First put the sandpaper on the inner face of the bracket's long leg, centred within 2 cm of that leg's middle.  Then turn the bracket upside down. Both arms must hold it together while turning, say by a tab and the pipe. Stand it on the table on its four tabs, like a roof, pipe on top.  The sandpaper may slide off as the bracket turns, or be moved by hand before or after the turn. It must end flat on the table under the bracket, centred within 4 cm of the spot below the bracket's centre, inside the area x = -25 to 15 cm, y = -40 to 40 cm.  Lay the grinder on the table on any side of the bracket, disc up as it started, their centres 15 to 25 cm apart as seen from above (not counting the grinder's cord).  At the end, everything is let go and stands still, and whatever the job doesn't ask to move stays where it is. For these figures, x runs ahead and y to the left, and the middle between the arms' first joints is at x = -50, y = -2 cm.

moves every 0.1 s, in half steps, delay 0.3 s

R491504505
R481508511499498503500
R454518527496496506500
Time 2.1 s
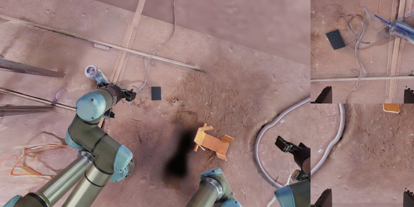C579 R638705247515588546405500532087 L464707304514589543405499532088

R437526539494494508500
R409540555493492511500
R393548565492492513500
R377554573489490512500
R377556573488490513500
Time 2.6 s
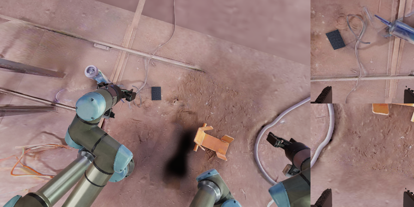C579 R629709253510589544404497529087 L464707304514589543405499532088

R377558573487490511500
R377560573487490511500
R378560574487490506495
R380564574486490507495
R381566573485490505495
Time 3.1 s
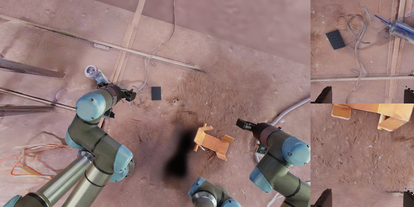C579 R601721269498593536403489523087 L464707304514589543405499532088

R381568571487490505500
R381570571488490502500
R383574571487492500500
R385576570487492498500
R386578569487490498500
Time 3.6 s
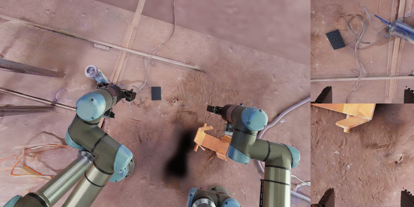C579 R573737285491597524402487516082 L464707304514589543405499532088

R388580569487490498500
R388582569489490498500
R388586567488492496500
R390586566489492493500
R391588565489492493500
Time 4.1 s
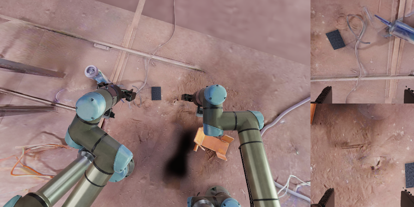C579 R547755301490599513401489510082 L464707304514589543405499532088

R391590565491490493500
R393590565491490493500
R396588562493492492500
R412576552493494492500
R426564543495494493500
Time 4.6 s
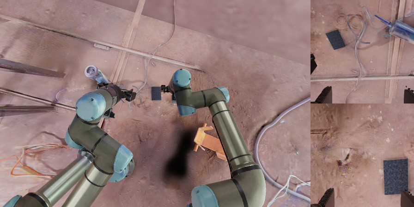C579 R522775317495600504400494504082 L464707304514589543405499532088

R451542530496494495500
R466530518
R486514507
R492506503
hold
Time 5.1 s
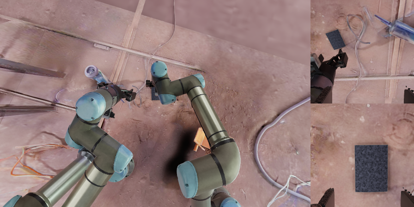C579 R504790327500600500400500499082 L464707304514589543405499532088

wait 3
R499508496
R500516494
R499538484
R496554476
R495566472500498500500
R495566474
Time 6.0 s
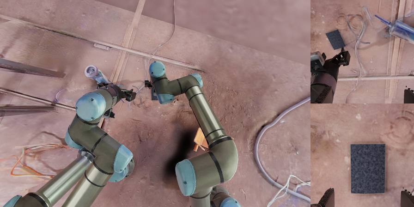C579 R503793327500600500400500498082 L464707304514589543405499532088

R499556484
R499544490
R499526496
R499516498
R500506500500498500487
